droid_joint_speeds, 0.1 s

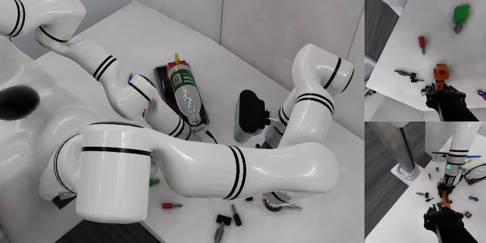R joints 50 87 -104 -61 -107 -100 74, 336 -210 141, -16 21 -97, 78 63 1, 14. L joints -64 -119 155 61 149 33 -57, 365 -128 30, 37 -48 -79, 69 72 -11, 29. Camera -194 -531 1012, 47 46 -75, 70 -71 0

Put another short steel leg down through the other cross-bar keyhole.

[0.00, 0.00, 0.00, 0.00, 0.00, 0.00, 0.00, 0.77, 0.03, 0.03, 0.00, 0.08, 0.05, 0.04, -0.03, 0.45]
